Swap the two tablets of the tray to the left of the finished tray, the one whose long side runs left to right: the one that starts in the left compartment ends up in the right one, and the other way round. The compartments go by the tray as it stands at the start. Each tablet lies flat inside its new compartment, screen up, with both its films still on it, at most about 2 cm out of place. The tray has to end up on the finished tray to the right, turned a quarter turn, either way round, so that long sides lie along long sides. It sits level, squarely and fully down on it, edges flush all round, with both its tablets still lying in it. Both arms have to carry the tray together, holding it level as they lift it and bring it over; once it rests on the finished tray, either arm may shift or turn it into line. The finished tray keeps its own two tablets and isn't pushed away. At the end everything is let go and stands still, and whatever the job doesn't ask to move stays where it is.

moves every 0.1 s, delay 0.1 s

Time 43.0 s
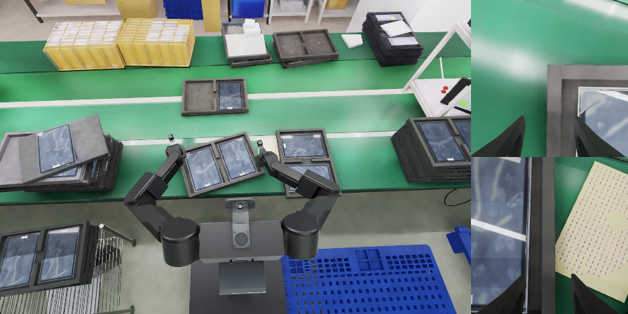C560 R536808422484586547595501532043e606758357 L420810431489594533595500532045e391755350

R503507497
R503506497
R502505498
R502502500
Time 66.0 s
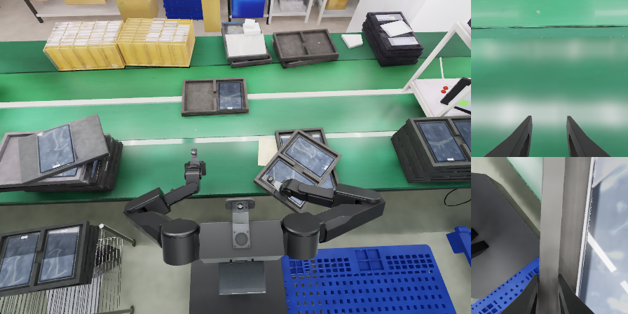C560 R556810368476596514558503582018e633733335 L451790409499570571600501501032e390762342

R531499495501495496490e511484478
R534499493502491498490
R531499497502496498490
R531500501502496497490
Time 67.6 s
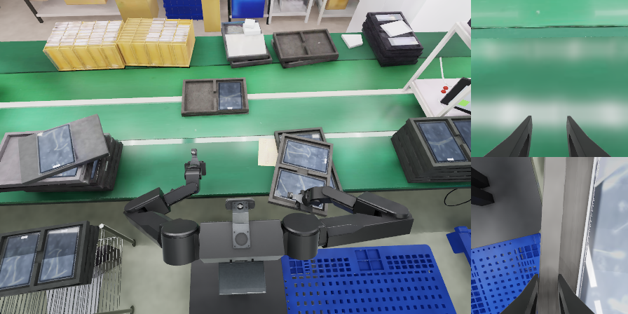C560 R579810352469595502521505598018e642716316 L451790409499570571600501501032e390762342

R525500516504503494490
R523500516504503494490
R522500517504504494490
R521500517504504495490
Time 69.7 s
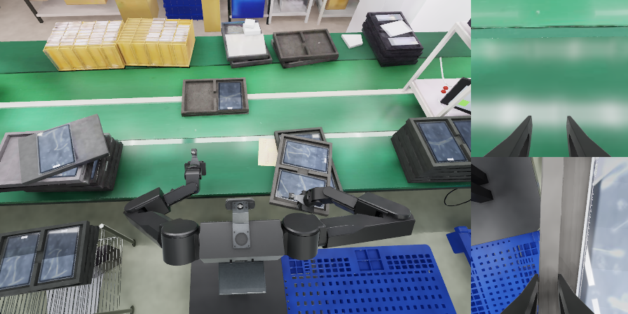C560 R581809352472596504522502598017e642715314 L451790409499570571600501501032e390762342

R493479485507502499484
R492483486507500500484
R493487487506499500484
R501490491505498501490
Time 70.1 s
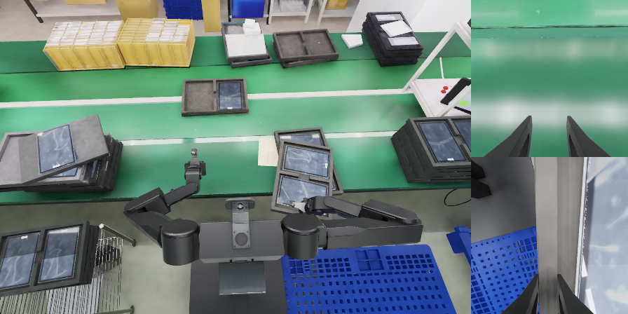C560 R580807342476597508524498597017e643709308 L451790409499570571600501501032e390762342

R507491494504496501490
R515491498504496500490
R517493502504495500490
R522494507504496500490
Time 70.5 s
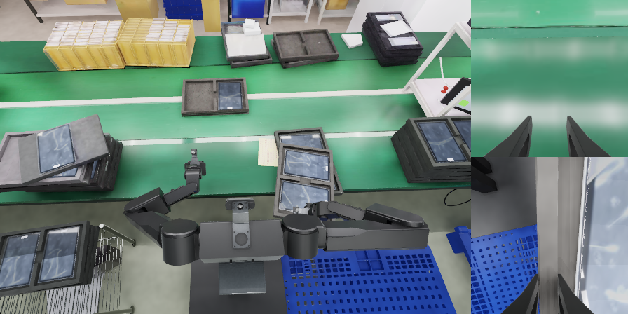C560 R584806335474596506518498598017e643705304 L451790409499570571600501501032e390762342

R524495511505496499490
R526495513505496499490
R527495515506497498490
R528494518506497498490
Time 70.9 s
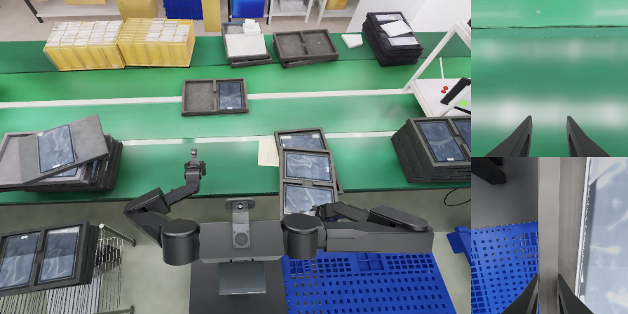C560 R591806332472596502509501600017e642701300 L451790409499570571600501501032e390762342

R529493519507497498490
R531494521507497497490
R530493522507497498490
R529493524508497498490
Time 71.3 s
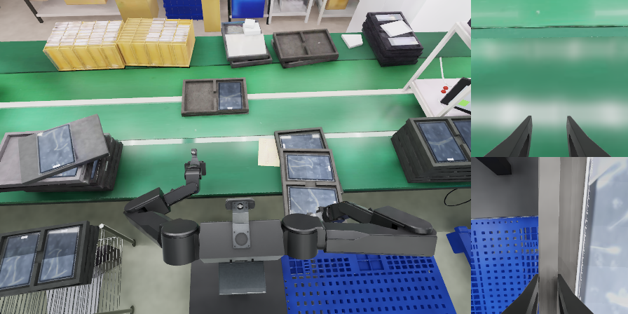C560 R600806330471596498500502600017e642698298 L451790409499570571600501501032e390762342

R527493524508498497490
R520492523508499497490
R518492523507499498490
R519492523507499499490
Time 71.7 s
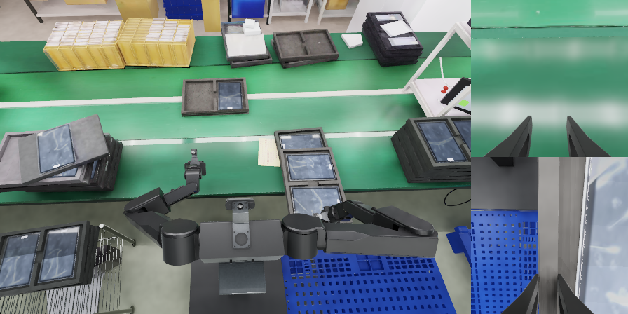C560 R605806330471596498496501600017e642697297 L451790409499570571600501501032e390762342

R518492524508499498490
R514492524508500498490
R513491523508500498490
R514491523508500498490
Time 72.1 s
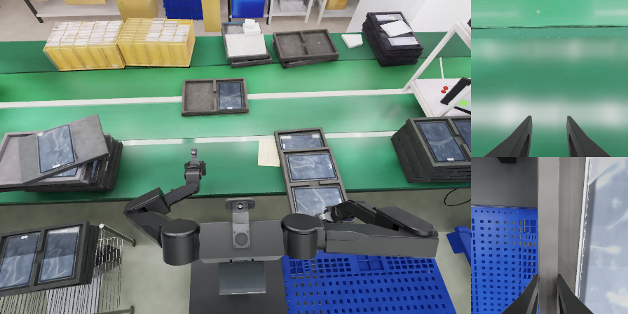C560 R608807330471596497493501600017e642697296 L451790409499570571600501501032e390762342

R515491524508500498490
R515491524508499498490
R514491524508500498490
R511491524508501498490
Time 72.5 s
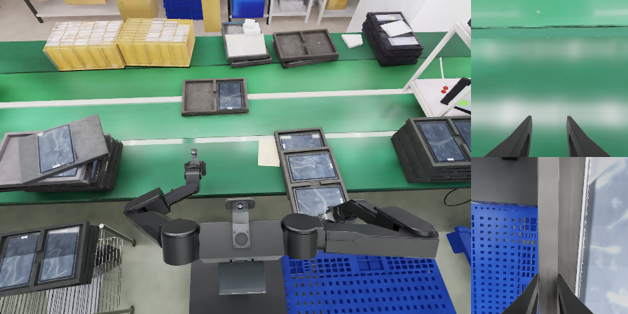C560 R611807330471596496491501600017e642696296 L451790409499570571600501501032e390762342

R509491523508501499490
R508491523507501499490
R508491523507501498490
R508492524508501498490
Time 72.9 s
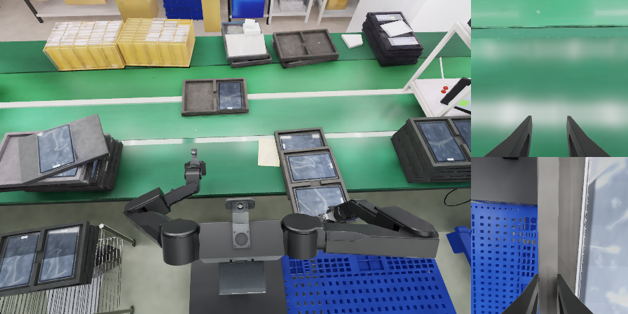C560 R611806331471596496490501600017e642696296 L451790409499570571600501501032e390762342

R507492523508501499490
R505493521507501499490
R504494516506501499490
R502496511504500499490
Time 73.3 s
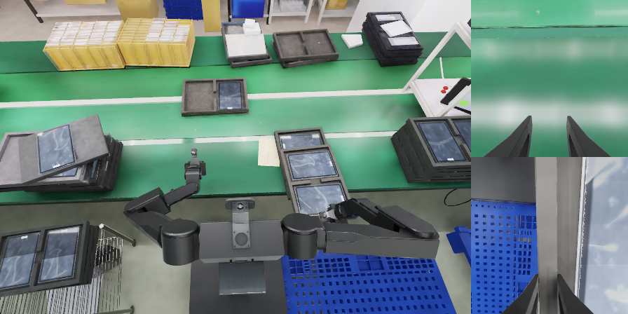C560 R612805334472596500491498600017e642696295 L451790409499570571600501501032e390762342

R502497505
R502498502
hold
hold
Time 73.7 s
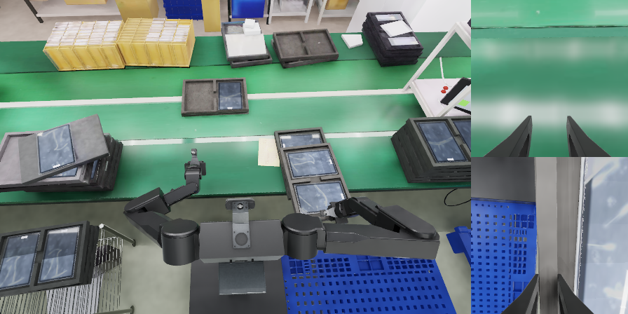C560 R613804336472596502491495599017e642696295 L451790409499570571600501501032e390762342

hold
R497501507500501500490
R495501515500502500490
R492502522
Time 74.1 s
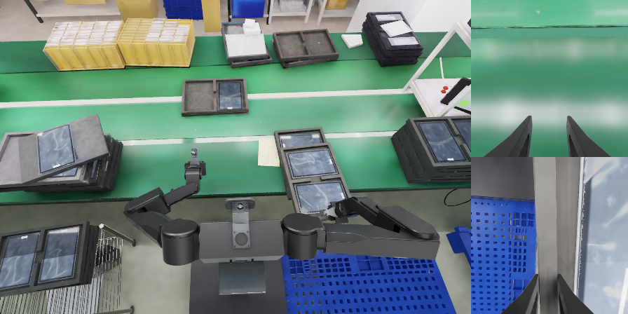C560 R613804337474596502492496600017e642696295 L451790409499570571600501501032e390762342

R492504525500501501490
R493503526
R495503526
R496503517
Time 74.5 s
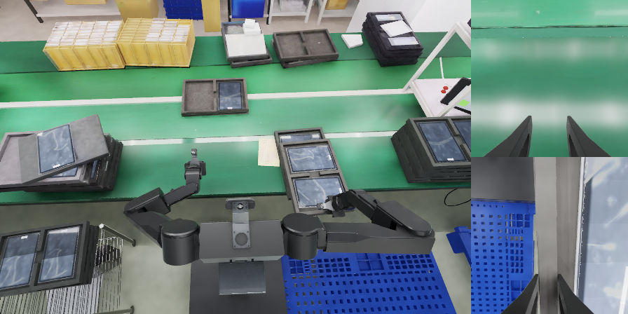C560 R611804345474597502494496600017e642700299 L451790409499570571600501501032e390762342

R496503516
R496502515
R496502517
R496503514
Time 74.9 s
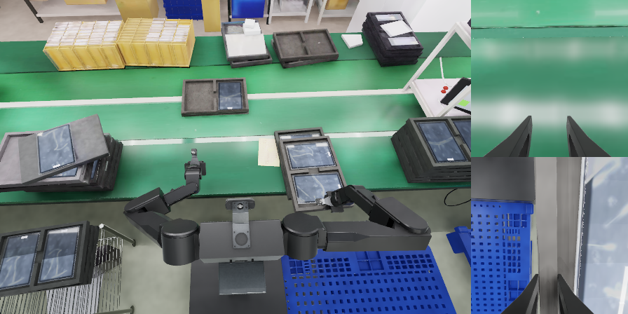C560 R611804350474597502494496600017e643703301 L451790409499570571600501501032e390762342

R496502510
R496502509
R496502511
R495503512
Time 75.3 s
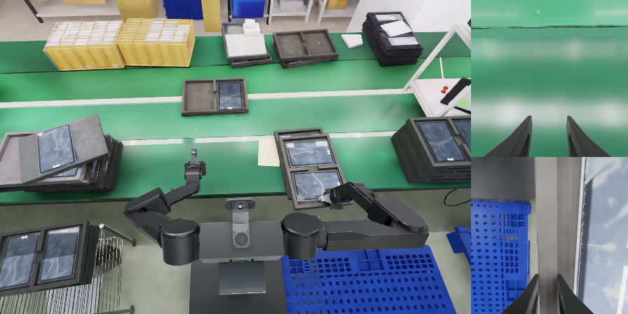C560 R611804353474597503494496600017e643705303 L451790409499570571600501501032e390762342

R495502511
R495502510
R495502508
R495502505
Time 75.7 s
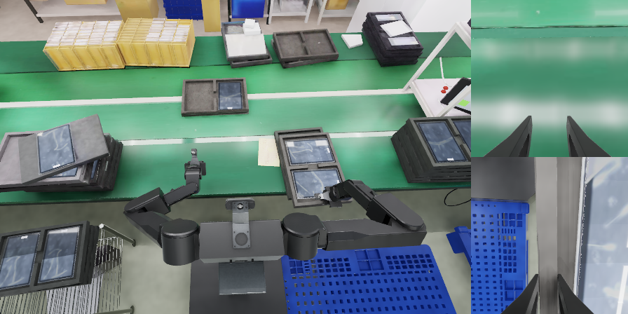C560 R611805356475597503494496600017e643706305 L451790409499570571600501501032e390762342

R495501503
R495502503
R495502503
R495502503
R496501502
R497501501
